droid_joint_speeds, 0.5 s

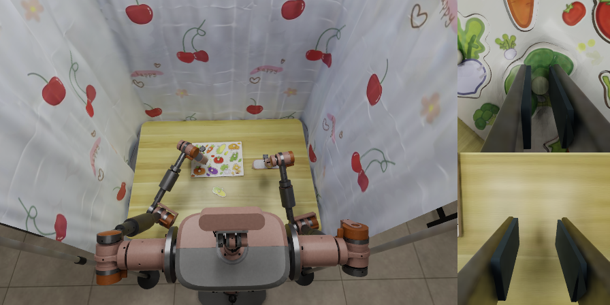R joints 123 -100 -101 -92 -7 107 11, 488 -184 89, 35 1 -94, 0 -100 -1, 26. L joints -115 -100 119 -83 -8 89 12, 584 155 31, 26 -25 -93, -70 -72 0, 12. Camera -122 6 1382, 48 0 -88, -2 -100 -1

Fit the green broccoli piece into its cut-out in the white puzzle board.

[0.00, 0.00, 0.00, 0.00, 0.00, 0.00, 0.00, 0.67, 0.00, 0.02, 0.03, 0.02, -0.02, -0.03, -0.02, 0.91]
